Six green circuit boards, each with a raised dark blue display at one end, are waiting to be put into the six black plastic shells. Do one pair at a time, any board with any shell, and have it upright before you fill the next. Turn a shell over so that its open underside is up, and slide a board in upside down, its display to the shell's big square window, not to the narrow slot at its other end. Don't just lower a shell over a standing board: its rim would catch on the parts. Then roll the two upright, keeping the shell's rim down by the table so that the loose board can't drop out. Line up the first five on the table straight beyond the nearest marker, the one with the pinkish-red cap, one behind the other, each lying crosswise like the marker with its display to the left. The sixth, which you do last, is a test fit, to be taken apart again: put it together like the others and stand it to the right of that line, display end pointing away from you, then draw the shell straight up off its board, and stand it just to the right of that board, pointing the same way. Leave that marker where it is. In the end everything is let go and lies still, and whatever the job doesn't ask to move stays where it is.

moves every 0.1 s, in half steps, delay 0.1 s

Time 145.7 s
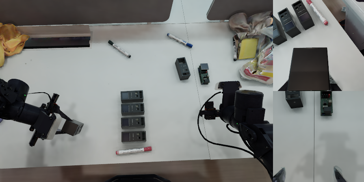C568 R574653296497582558600499506057 L443656273574565483468512406039

L512580499463494482490
L510560498479496487490
L508534502490494492490
L508522500494494492490
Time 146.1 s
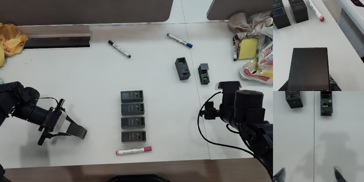C568 R574653296497582558600499506057 L444668273576560476469501405039

L508508500496496492508
L508502500496496492500
L508502498496498494525
L508502500496498496524
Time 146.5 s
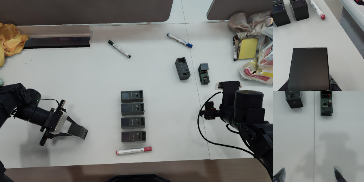C568 R574653296497582558600499506057 L444669273577560477470502405049

L508500498500496508514
L508498496503496522500
L506498496514498549500
L506500498519498567500
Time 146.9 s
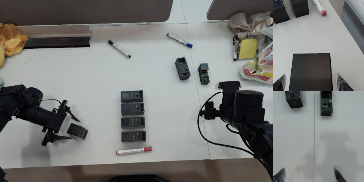C568 R574653296497582558600499506057 L445669273567571480469502405062

L504502502523494577500
L500504504523492579500
L496504504522490581500
L496504502524490581500
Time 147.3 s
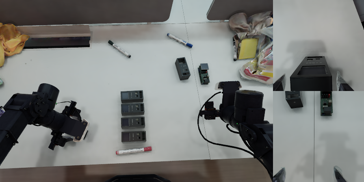C568 R574653296497582558600499506057 L448669272523597493467501406062

L494500502526492581500
L494498504526492581500
L492494502526492581500
L490494500526492583500
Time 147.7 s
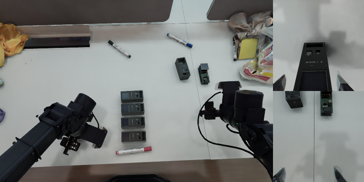C568 R574653296497582558600499506057 L449669272472595510467500405062

L490490500525492575500
L490488500523494567500
L488488499516496541500
L488490501509498518500
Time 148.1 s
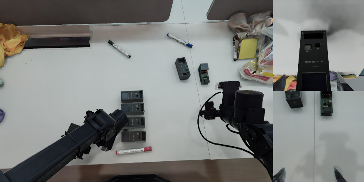C568 R574653296497582558600499506057 L450669272437575520469499405062

L492492504504498506500
L492494502
L494496502
L494498500
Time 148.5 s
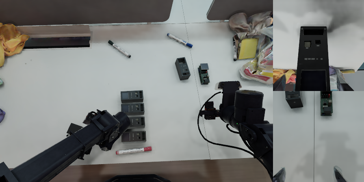C568 R574653296497582558600499506057 L449668272436574520470500405062

L496498502
hold
hold
hold
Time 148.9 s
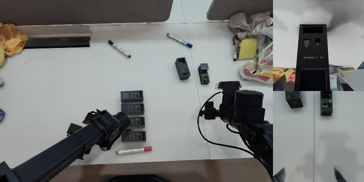C568 R574653296497582558600499506057 L448668272435573520470500405062

hold
L498500498502500500460
L498498496502502500460
L498498498502502500460
